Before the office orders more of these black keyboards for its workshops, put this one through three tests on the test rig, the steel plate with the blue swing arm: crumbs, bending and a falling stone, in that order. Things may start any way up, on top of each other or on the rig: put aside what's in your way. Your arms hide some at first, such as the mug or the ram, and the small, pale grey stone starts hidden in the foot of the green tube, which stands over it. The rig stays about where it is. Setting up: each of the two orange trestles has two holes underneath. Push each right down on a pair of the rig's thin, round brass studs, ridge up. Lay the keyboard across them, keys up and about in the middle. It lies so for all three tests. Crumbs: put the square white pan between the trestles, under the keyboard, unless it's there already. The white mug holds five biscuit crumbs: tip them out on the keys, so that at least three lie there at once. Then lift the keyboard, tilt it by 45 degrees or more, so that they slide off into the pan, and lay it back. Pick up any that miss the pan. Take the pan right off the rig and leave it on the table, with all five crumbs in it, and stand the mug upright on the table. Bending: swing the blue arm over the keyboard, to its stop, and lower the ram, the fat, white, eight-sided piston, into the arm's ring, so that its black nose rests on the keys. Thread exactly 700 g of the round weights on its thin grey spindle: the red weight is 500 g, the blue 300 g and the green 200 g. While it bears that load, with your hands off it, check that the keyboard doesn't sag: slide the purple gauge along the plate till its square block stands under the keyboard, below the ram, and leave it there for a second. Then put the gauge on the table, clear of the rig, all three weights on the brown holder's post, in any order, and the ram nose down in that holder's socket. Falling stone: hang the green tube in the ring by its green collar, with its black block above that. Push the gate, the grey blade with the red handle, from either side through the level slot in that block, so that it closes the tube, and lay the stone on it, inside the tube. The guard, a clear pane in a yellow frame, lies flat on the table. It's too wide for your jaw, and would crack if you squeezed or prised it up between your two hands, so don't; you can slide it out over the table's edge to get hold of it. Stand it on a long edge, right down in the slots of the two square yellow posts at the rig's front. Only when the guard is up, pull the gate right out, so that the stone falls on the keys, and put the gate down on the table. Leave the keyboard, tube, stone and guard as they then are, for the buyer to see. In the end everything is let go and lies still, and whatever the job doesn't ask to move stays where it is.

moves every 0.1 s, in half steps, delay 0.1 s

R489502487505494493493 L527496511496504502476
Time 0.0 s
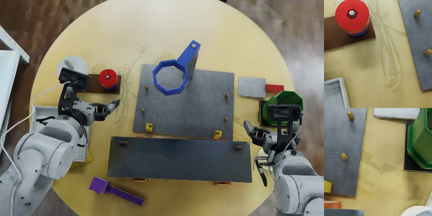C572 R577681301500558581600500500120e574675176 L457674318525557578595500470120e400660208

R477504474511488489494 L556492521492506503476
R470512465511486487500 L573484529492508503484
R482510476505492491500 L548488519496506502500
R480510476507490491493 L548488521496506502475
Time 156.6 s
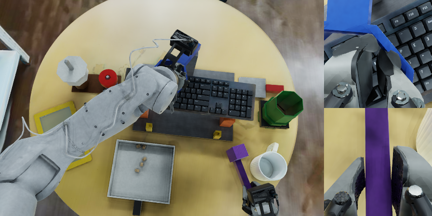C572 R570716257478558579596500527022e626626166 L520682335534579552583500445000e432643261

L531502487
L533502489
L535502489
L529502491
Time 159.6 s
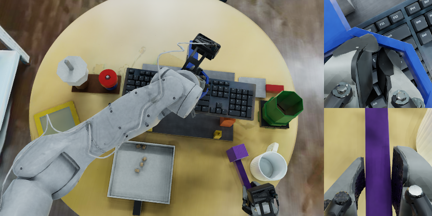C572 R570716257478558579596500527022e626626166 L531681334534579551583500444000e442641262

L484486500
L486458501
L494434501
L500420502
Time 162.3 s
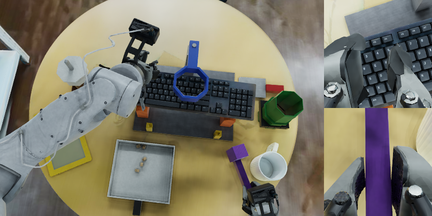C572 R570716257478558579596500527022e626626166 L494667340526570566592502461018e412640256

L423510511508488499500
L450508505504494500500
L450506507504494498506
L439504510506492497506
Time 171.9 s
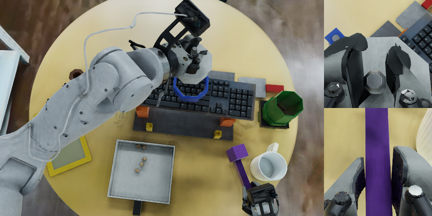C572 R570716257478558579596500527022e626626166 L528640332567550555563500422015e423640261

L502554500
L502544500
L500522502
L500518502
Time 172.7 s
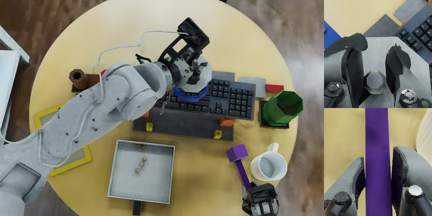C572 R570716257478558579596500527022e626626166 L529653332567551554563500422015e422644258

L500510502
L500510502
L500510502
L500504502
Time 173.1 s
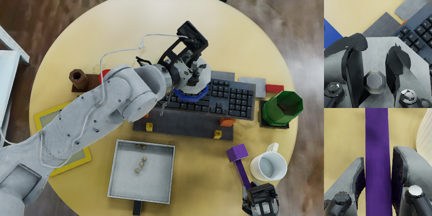C572 R570716257478558579596500527022e626626166 L529656332567551554563500423015e422645257

hold
L500494502
L500494502
L500494502
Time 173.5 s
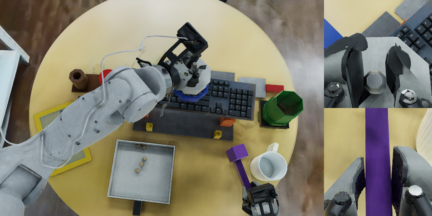C572 R570716257478558579596500527022e626626166 L529657332567551554563500423015e422645256

L498496502
L498496502
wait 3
L504504500500502502490
L506510499498502504490
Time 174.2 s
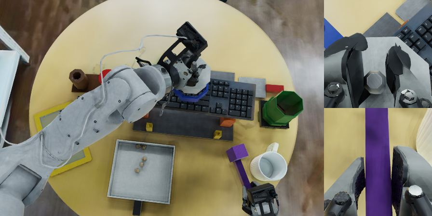C572 R570716257478558579596500527022e626626166 L528656332567550554563500422015e422645257

L506512499
L506512499
L502514500
L502514498
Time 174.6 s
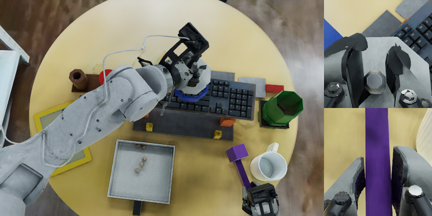C572 R570716257478558579596500527022e626626166 L529658333567552554563501422015e423645257

L502516498
L502518498
L502516498
L502516498
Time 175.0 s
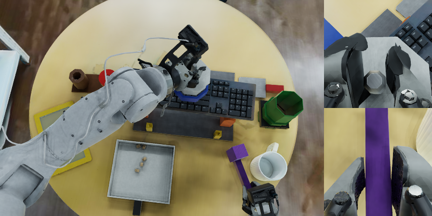C572 R570716257478558579596500527022e626626166 L529660332567551554563501422015e423646256

L500520498498500502490
L500500500500500500490
L500500500
hold
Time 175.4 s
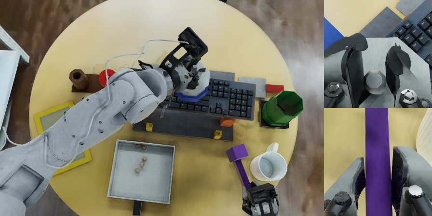C572 R570716257478558579596500527022e626626166 L529661332567551554563501422015e423646256

L498506500
L498510498
L498516498
L498512498
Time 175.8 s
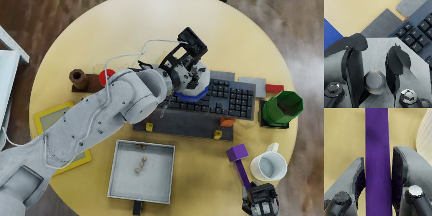C572 R570716257478558579596500527022e626626166 L529662332567551554563501422015e422646255

L500512498
L500514498
L500516498
L500518498
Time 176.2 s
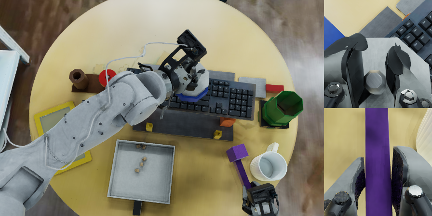C572 R570716257478558579596500527022e626626166 L529664332567551554563501422015e422647255

L500518500
L500516500
L500516500
L500518498
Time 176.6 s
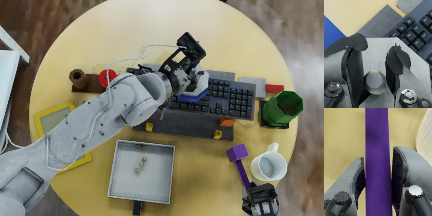C572 R570716257478558579596500527022e626626166 L529666332567551554562501422015e422648254

L500518498
L500512498
L500510498
L498510498
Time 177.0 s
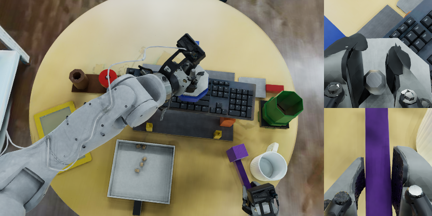C572 R570716257478558579596500527022e626626166 L529667332567550554562501422015e422648254

L498512498
L498512498
L498510498
L500500500500500500490
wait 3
L500500500500500500525
L500500500500500500525
L500500500500500500521
L500500500500500500505
hold
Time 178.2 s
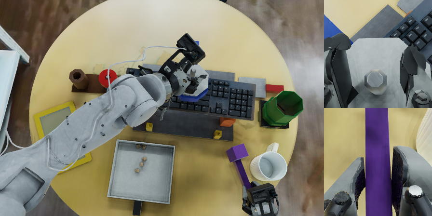C572 R570716257478558579596500527022e626626166 L529667333567550554563501422038e422648254

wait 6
L496462496
L493422493
L480396500502498498510
L470402503502498500510
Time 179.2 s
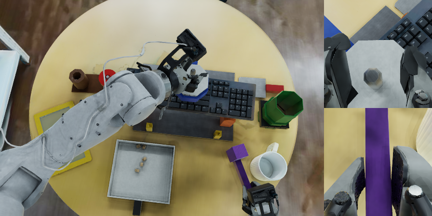C572 R570716257478558579596500527022e626626166 L528659331567551554562500422040e421646255

L447440511498494502532
L433472518496490502527
L453494515498492502516
L457508512498494502521
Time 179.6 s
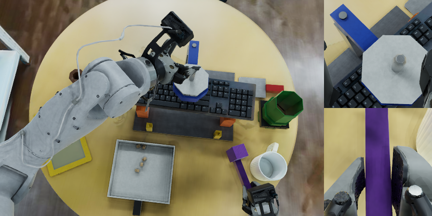C572 R570716257478558579596500527022e626626166 L517649333563553556566500425073e415642256

L445520513496494504518
L430526521494492505512
L435532516494492505500
L439540516494492505500e476512476
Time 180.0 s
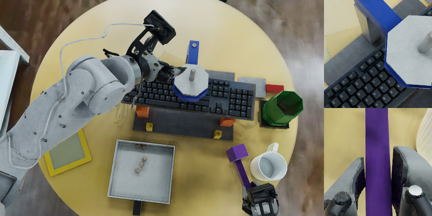C572 R570716257478558579596500527022e626626166 L506654336559557557569500428091e410642253

L441546516494492503500e477514474
L461532510496494500500
L459532510498494502500
L451536513496494502500
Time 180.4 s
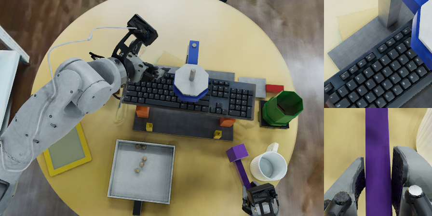C572 R570716257478558579596500527022e626626166 L497661338556559558572499431091e406643249

L437546516494492505500
L459528512496494502500
L461530510496494502500
L453536513496494502500
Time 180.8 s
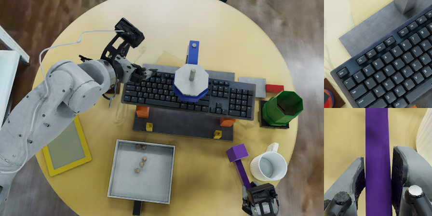C572 R570716257478558579596500527022e626626166 L488668341553562559575499434091e402644247

L439548516496492504500
L459530510498494502500
L459530510496494502500
L451536515496494502500
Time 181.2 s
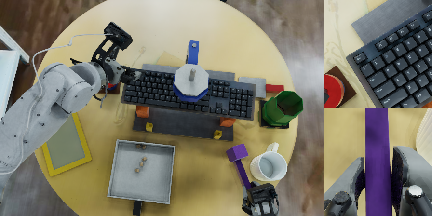C572 R570716257478558579596500527022e626626166 L479676343549564559578499437091e399644244

L439546516494492505500
L461530510496494502500
L461528510498494502500
L451536513496494502500
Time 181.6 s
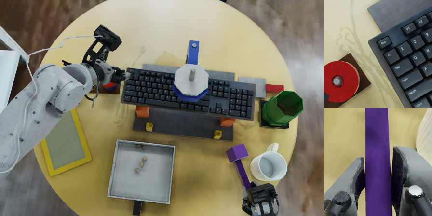C572 R570716257478558579596500527022e626626166 L471682345545566560580499440091e398644243

L439544514494492505500
L459528512496494502500
L469522509498496502500
L471520509498496502500
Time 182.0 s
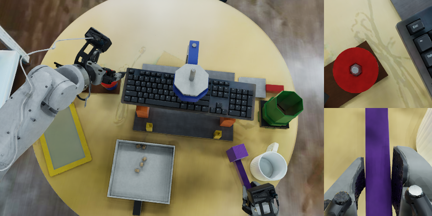C572 R570716257478558579596500527022e626626166 L462689348541569560582500443091e397643241

L469522507
L475518506498496500500
L478514506
L482510506
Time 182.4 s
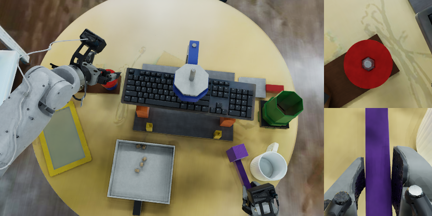C572 R570716257478558579596500527022e626626166 L457693349539570560584500445091e396643241

L486508503500498500500
L486508503
L486506505498498502500
L484508506
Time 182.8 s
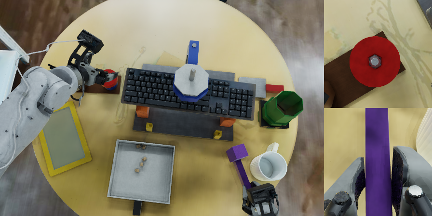C572 R570716257478558579596500527022e626626166 L455695349539570560584499446091e396644241

L490502505
hold
Le504508496
Le504508496
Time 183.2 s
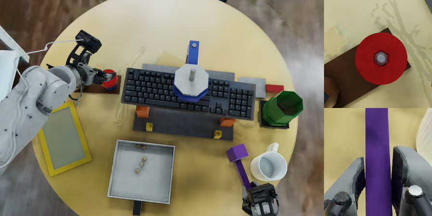C572 R570716257478558579596500527022e626626166 L453696350538571559584500446091e396643241

hold
hold
hold
L504530504500498500500
L509556509
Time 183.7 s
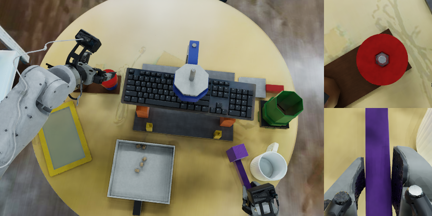C572 R570716257478558579596500527022e626626166 L453697351537570560585500447091e398645241

L511560505500498500500
L509548505
L507540505
L506536503498498500500
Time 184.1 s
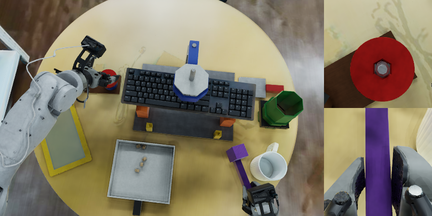C572 R570716257478558579596500527022e626626166 L455708352537571561585500448091e402648242

L505524506
L505518506
L503514506
L504514504
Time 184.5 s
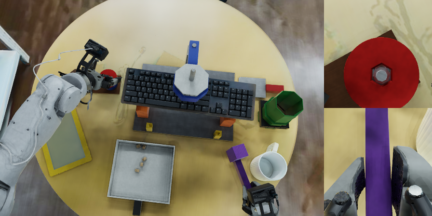C572 R570716257478558579596500527022e626626166 L455712352536571560586500449091e404649243

L505512506
L504514504
L504512504
L504508502
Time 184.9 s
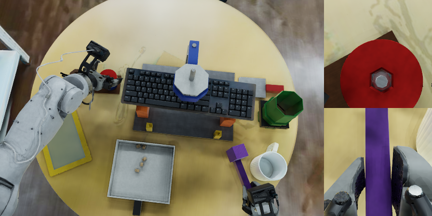C572 R570716257478558579596500527022e626626166 L456715353536571560586500449091e406649243

L504502502502500500460
L502500502502500500460
L502500502500500500460
L498500502500500500460
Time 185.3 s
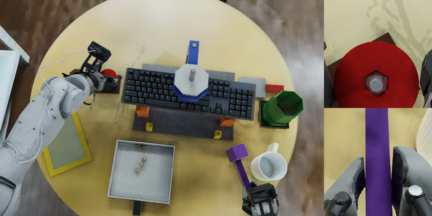C572 R570716257478558579596500527022e626626166 L457715353537570561586500448072e406650243

L498502500500500500460
L498502500500500500460
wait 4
L498480504
L499460510
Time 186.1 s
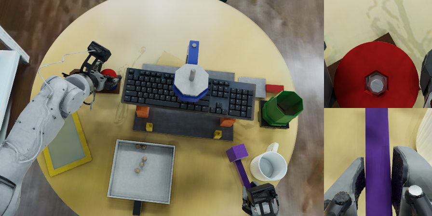C572 R570716257478558579596500527022e626626166 L457715353537571560585500448072e406649244

L503434512
L505412514
L536400503504502498490
L564400492504504498490
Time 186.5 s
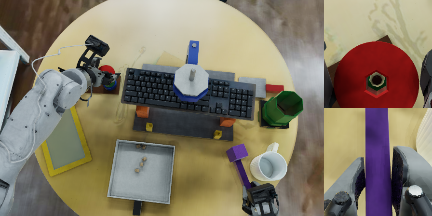C572 R570716257478558579596500527022e626626166 L457706353536573559586500449072e404648244

L587400486506508497490
L587402486506508497490
L589402483504508498490
L591402481504508498490
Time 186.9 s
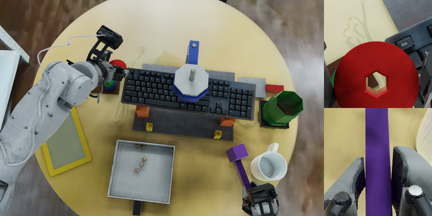C572 R570716257478558579596500527022e626626166 L471689349537572558584500446072e405646246

L591402483506508495490
L591402481506508495490
L587404482504506498490
L589402481504508498490
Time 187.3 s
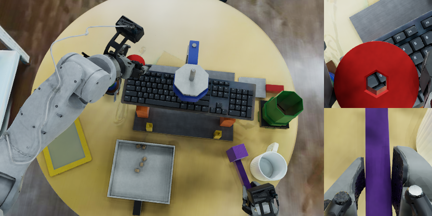C572 R570716257478558579596500527022e626626166 L487673344540572556582499443072e410644252

L589402481506508497490
L587402482506506497490
L590408479504508498490
L592410477504508498490
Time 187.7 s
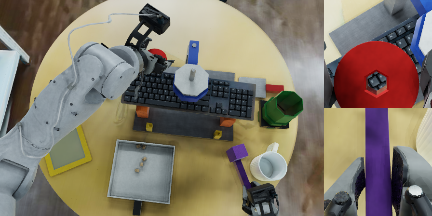C572 R570716257478558579596500527022e626626166 L503657340542572555580499440072e419640259

L584444480504506498490
L573476483504506500490
L557498485
L547494487504504498490e515480513
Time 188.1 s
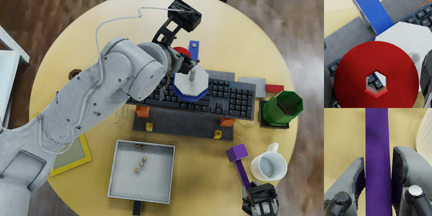C572 R570716257478558579596500527022e626626166 L518650336544572554577500437072e428636264

L531490493e503478512
L518496500
L514504501
L518506498502502500490
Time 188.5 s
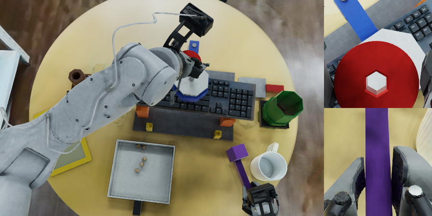C572 R570716257478558579596500527022e626626166 L524652334545571554577500436072e430635265

L516506496
L514502499
L514502499e498490504
L514502499e497488506
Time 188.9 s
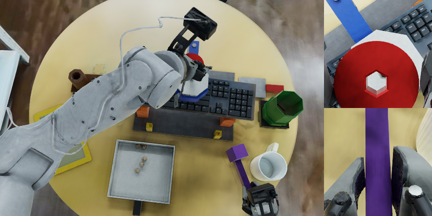C572 R570716257478558579596500527022e626626166 L526655333546571553576500435072e431635265

L510498501
L506494503
L504490502
L504488502
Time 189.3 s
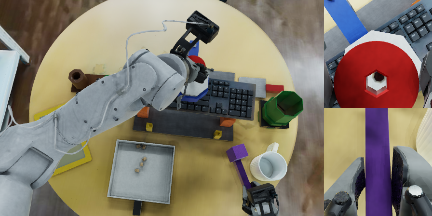C572 R570716257478558579596500527022e626626166 L527656333545572553576500435072e431634266

L506488501
L504490502
L504488502
L504490502
L502494502
L502496500
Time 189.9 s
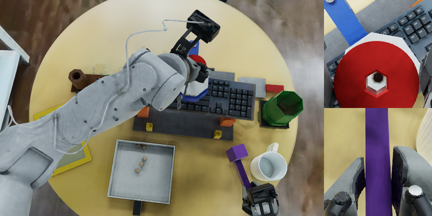C572 R570716257478558579596500527022e626626166 L527655333546571554576500435072e431634266

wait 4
L502504496500502500490
L501508494
L501514494
L500520496
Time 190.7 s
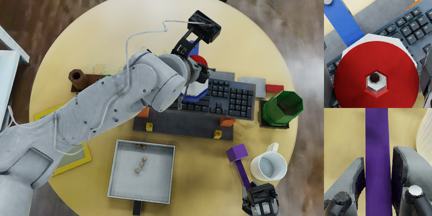C572 R570716257478558579596500527022e626626166 L528655332547570554576500435072e431634266

L498518498
L496518500
L496520500
L496520500
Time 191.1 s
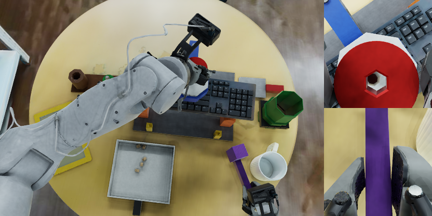C572 R570716257478558579596500527022e626626166 L528657332547570554576500434072e431636265

L498520498
L498520500
L498520498
L498520498
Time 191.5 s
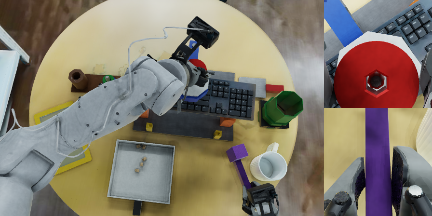C572 R570716257478558579596500527022e626626166 L528660332547570554576500435072e431637264

L498520500
L498520498
L498520498
L498520498
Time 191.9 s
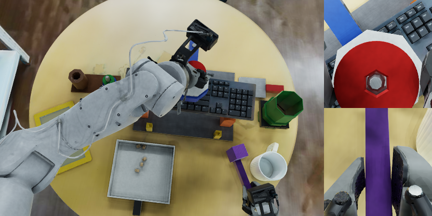C572 R570716257478558579596500527022e626626166 L528662332547570554576500435072e431638264

L498518498
L498520498
L498520500
L498520498
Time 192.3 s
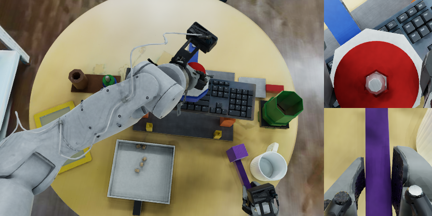C572 R570716257478558579596500527022e626626166 L528665332547570554576500435072e431639263

L498520498
L498520498
L498518498
L498518498
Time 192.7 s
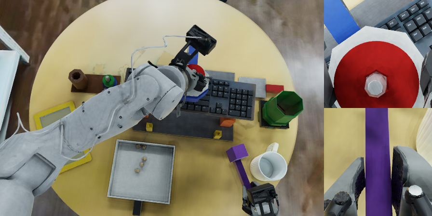C572 R570716257478558579596500527022e626626166 L528667332547570554576500435072e431640263

L498520498
L498520498
L498514498
L498508498
